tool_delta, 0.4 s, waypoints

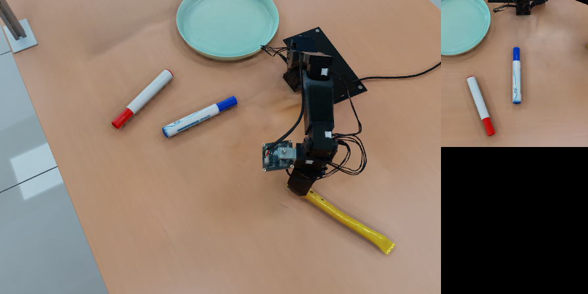R 117 503 206, -5 100 -6, 61 8 79, 34. Camera 539, 0 89 46, 100 0 0

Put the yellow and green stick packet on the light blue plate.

R500503524499501499501
